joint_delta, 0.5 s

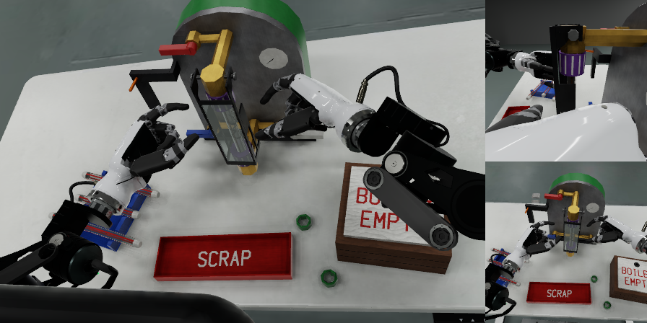R joints 43 -39 31 99 -60 -6 -12, 431 -64 184, 0 99 -17, 100 0 0, 53, tips -42 115 191, -42 184 204, -49 122 151, -69 128 142, -89 134 133. L joints -15 17 -41 -101 51 30 -9, 415 44 200, 41 -84 36, 91 41 -7, 60, tips 37 82 198, 40 174 210, 44 111 154, 66 116 149, 87 119 142. Camera 6 -209 714, 53 25 -81, 13 -97 -22

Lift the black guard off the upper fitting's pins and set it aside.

R504519494499491490486497t500500500i500500500 L501499499500500499500497t500500500i500500500
